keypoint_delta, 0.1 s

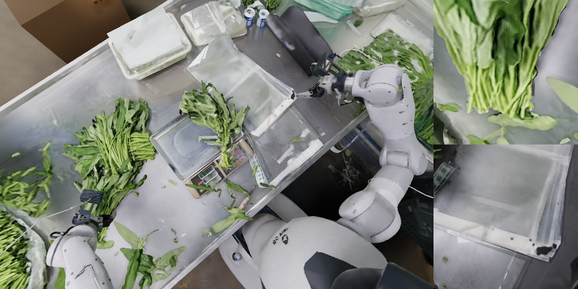R 327 692 394, -73 57 36, 47 4 88, 126. L -468 817 -94, -29 90 34, 93 35 -14, 124. Camera 935, 0 98 21, 100 0 0

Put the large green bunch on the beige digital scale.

L493508499504501499496498503
